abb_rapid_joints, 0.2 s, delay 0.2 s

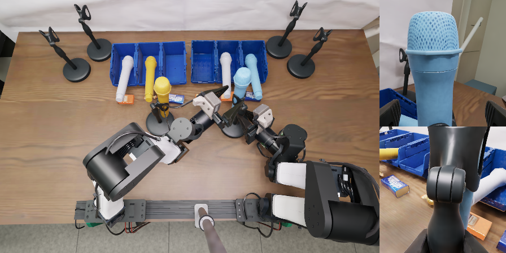R joints -7 88 7 64 -43 -12, 309 -175 124, 79 58 -23, 59 -81 1, 24. L joints -47 117 42 88 6 -11, 327 -126 224, 59 -78 23, -81 -56 16, 66. Camera 57 -4 791, 30 1 -95, 0 -100 -1
T_ROB_R: MoveAbsJ [-7.5,88.1,6.8,64.0,-42.7,-11.9], vmax, fine, tool0;
T_ROB_R: g_MoveTo 24.1;
T_ROB_L: MoveAbsJ [-47.5,116.7,42.3,88.0,5.9,-10.8], vmax, fine, tool0;
T_ROB_L: g_MoveTo 66.0;

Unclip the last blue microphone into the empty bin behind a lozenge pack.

T_ROB_R: MoveAbsJ [-7.6,88.1,6.6,64.2,-43.2,-11.9], vmax, fine, tool0;
T_ROB_R: g_MoveTo 0.0;
T_ROB_L: MoveAbsJ [-47.2,120.4,50.1,84.3,5.8,-10.9], vmax, fine, tool0;
